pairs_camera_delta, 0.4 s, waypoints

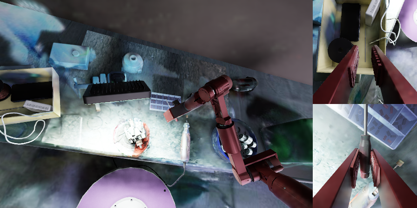R 92 55 746, -22 29 93, 87 -38 32, 14. L -573 -24 413, 24 22 95, 27 92 -28, 17. Base. Head -20 72. Camera 744, 23 -34 -91

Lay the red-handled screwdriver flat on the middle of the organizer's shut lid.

R: position x=+1 y=-31 z=+11 rotation rx=+3.5 ry=-4.3 rz=-14.2 grip=-14 | L: position x=+0 y=+0 z=+0 rotation rx=+0.0 ry=-0.1 rz=+0.0 grip=-1 | base forward=+0 left=+0 turn_left=+0.0 | head pan=+0.1 tilt=-0.1
